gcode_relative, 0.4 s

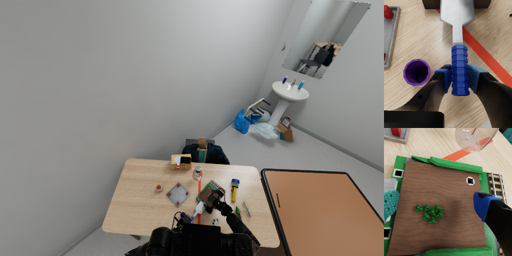R 328 -86 61, 62 49 -61, 74 -61 26, 95. L 165 52 60, 55 -44 -71, -64 -77 -2, 20. Camera -75 47 1195, 70 1 -72, 4 -100 2

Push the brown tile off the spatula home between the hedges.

T1 G91 G1 X0.0 Y0.4 Z-0.3 A0.0 B0.0 C0.0 S94.9
T2 G91 G1 X0.0 Y0.0 Z0.0 A0.0 B0.0 C0.0 S0.0
